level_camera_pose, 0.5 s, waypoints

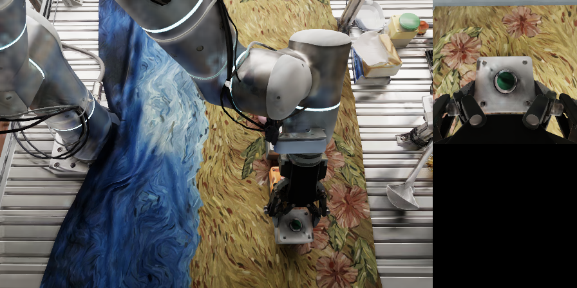R 169 758 90, 0 78 -63, -100 1 1, 77. Camera 842, -2 93 37, 100 2 0
R542690273500578437400501501077

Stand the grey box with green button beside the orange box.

R541694272500578437400500501036
